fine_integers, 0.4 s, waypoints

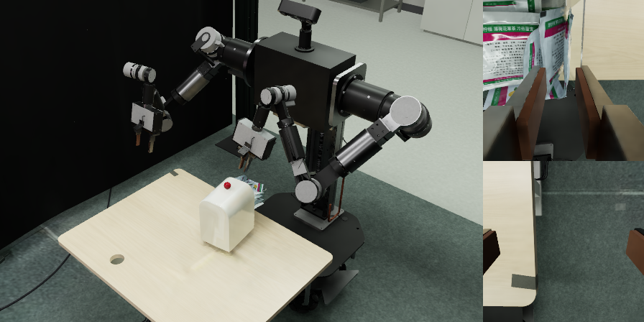R 407 -464 149, 25 3 -97, -1 -100 -3, 74. L 330 5 224, 18 -20 -96, 4 -98 21, 17. Camera 1504 1044 1321, -62 -55 -56, -67 75 0
40680,-46395,14879,-30857,159,-3963,7400,33024,465,22378,29196,915,2577,1668

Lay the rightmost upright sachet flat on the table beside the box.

40681,-46395,14879,-30857,159,-3963,7400,33931,-1154,17430,29191,802,2568,1635
